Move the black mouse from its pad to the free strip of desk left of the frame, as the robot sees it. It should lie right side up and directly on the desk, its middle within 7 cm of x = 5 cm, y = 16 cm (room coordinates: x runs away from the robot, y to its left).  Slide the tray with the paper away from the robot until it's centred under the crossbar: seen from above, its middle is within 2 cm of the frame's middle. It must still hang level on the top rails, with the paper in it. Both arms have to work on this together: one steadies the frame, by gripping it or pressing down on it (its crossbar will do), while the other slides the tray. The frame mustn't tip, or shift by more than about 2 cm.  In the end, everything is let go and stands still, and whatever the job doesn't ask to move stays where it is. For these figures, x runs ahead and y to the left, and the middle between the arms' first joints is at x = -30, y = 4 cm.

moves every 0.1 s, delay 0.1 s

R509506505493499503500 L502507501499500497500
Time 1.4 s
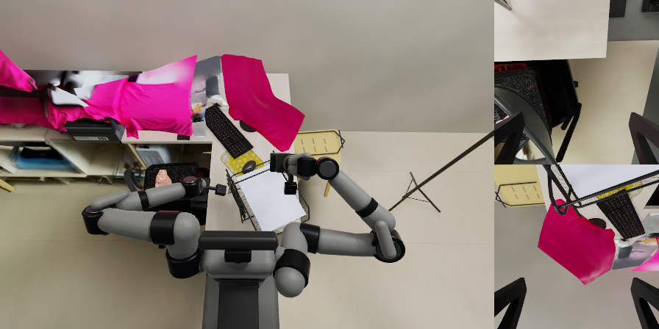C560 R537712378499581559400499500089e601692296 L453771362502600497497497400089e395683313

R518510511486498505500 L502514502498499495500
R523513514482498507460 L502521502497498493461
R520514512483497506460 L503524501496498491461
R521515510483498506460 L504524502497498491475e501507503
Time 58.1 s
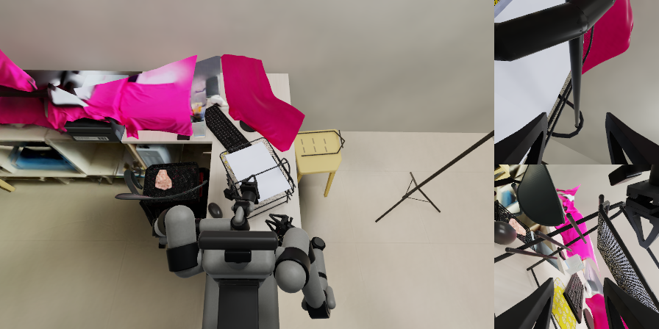C560 R526785348414488549531411532042e562756258 L509754381523532592483409537049e424740321

R517482514512505487500 L492511516498498500460
R510488508508503493500 L494510509498498500465
R507489508507503495500 L497505502499499501485
R508488510508503493500 L498501501500500501495
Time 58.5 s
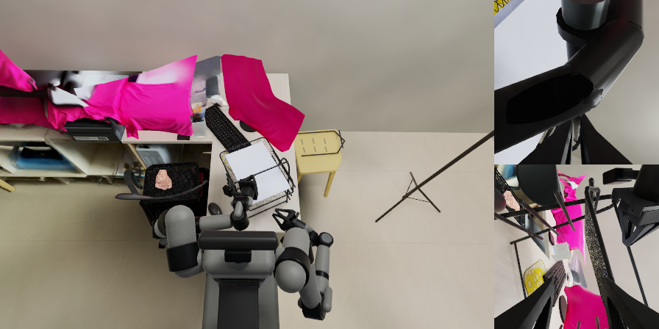C560 R532780352415495552518403519042e559758258 L508757385521534592481409538006e424741321

R511485512509504492500 L498501501500500501495
R505490508505502496500 L498502501500500500495
R503491507504502497500 L498502500
R504492507504502496500 L498501501
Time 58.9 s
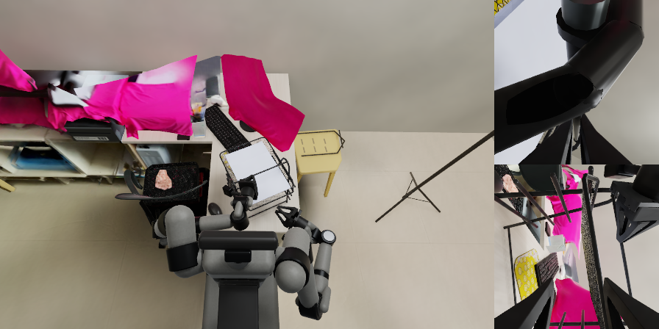C560 R534777354416498555510401511042e557759259 L508757386521534592481409538006e424741321

R505492509505503495500 L498501501
R504493508504502497500 L498501501
R503493507504502498500 L498501501
R503493506503502498500
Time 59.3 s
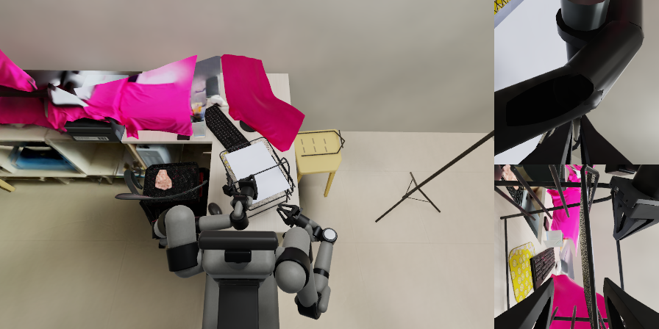C560 R536776356417500556505400507042e557759259 L507757386522534592482409538006e423741321

R503493506503502498500
R503494506503502497500
R502495506503502498500
R502496504
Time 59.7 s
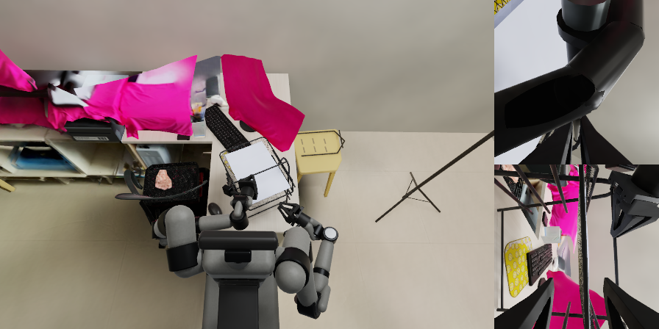C560 R537774358418501557502400504042e556759260 L507757386522534592482409538006e423741321

R501497503
R501497502
R501497502
R501497502
R500497502
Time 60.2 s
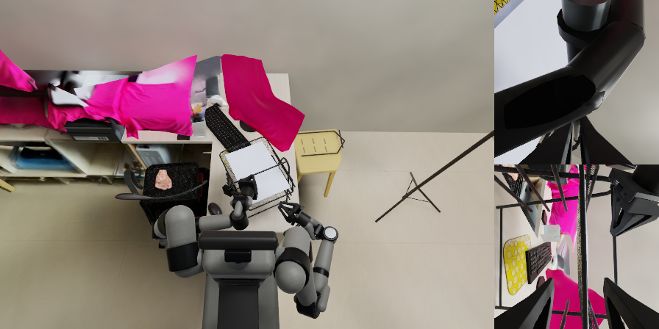C560 R537774358419501558501400503042e556759260 L507757386522534592481409538006e423741320

R500498501
hold
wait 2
R494500506
R488500512501501499500
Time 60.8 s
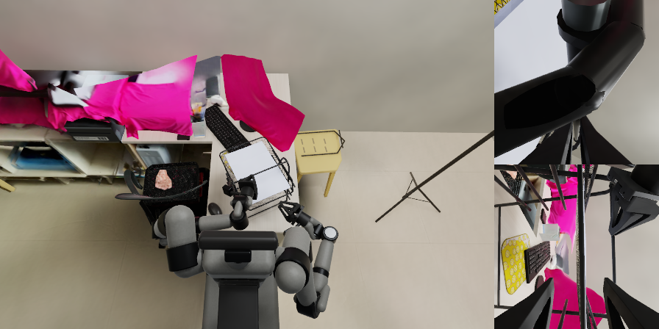C560 R537773359419501558501400502042e556760260 L507757386522534592481409538006e423741320

R480499518
R478501519501501499500
R485501513
R493501505500500500460
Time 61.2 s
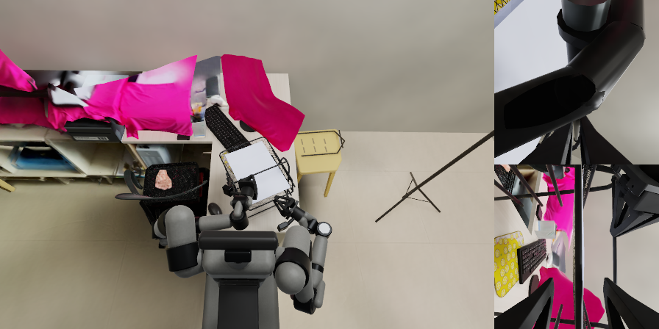C560 R532772366420499560501400499042e554761263 L507757386522534592481409538006e423741320

R497503501499499500460
R497503500499499500473
R496503499499499500493
R496502499
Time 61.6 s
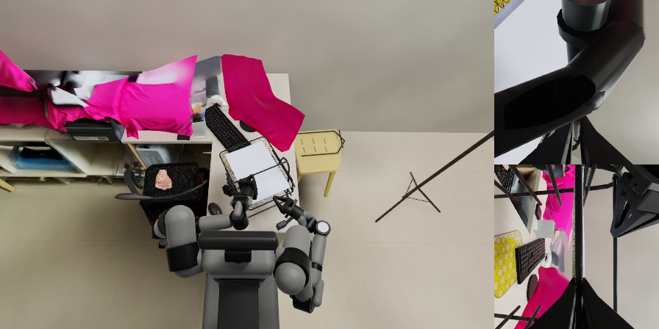C560 R531772367420499560500400499004e553762264 L507757386522534592482409538006e423741320

R497503499
R497502499
R499500496
R501500492
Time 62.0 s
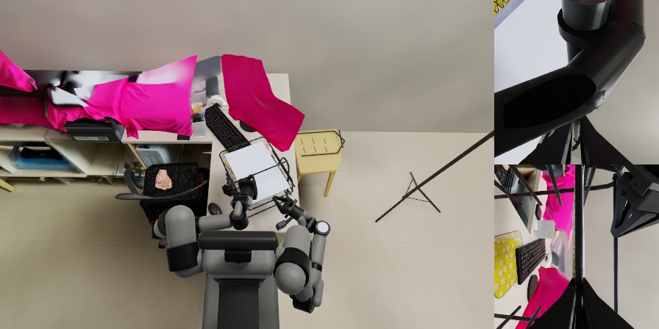C560 R531772367420499561500400499004e553762264 L507757386521534592482409538006e423741320

R505501487
R505501484
R504501487
R503502489
R503502488
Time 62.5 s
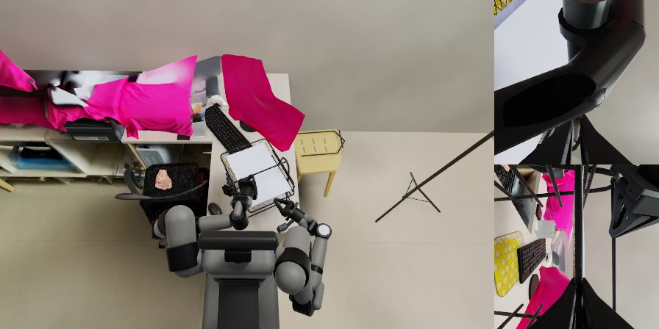C560 R532772363421499561501400499004e552761261 L507757386521534592482409538006e423741320

R504502488
R503501491
R504501492
R504501491
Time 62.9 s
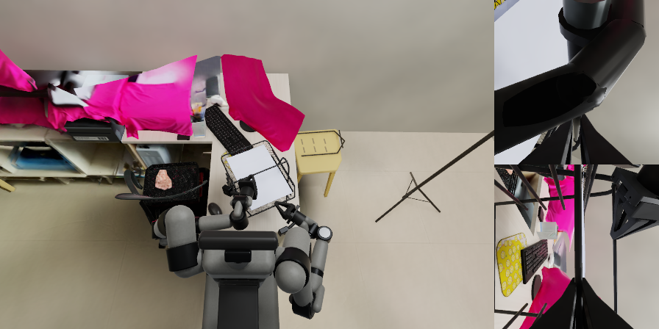C560 R533774360420500560501400500004e552761260 L507757386521534592482409538006e423741320

R504500492
R503500495
R502499496
R502499497
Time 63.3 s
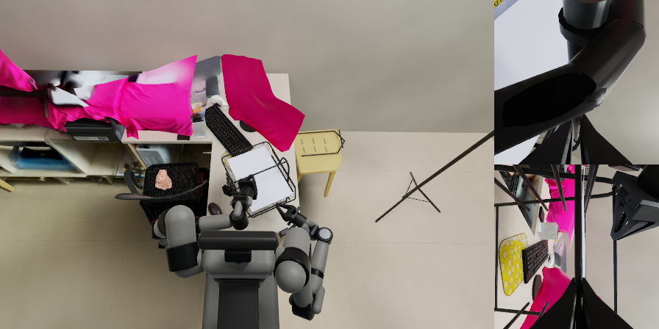C560 R534774359420500560500400500004e552760259 L507757386521534592482409538006e423741320

R501499497
R502499497
R502499497
R501499498
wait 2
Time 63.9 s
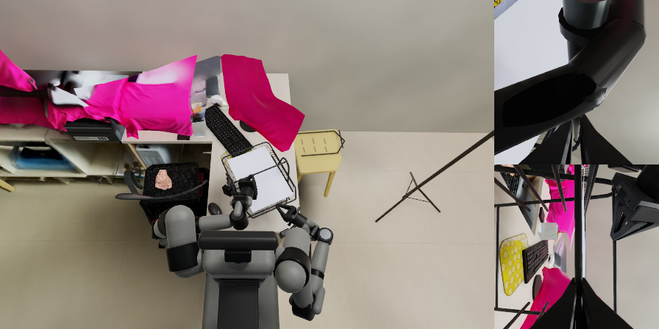C560 R534774358420500560500400500004e552760258 L507757386521534592482409538006e423741320

R500499500500500500529 L500500500500500500540
R500499500500500500529 L500500500500500501540
R500500500500500499523 L500499500500500500535
R501502500499500499505 L500497500500500500515
L500497500
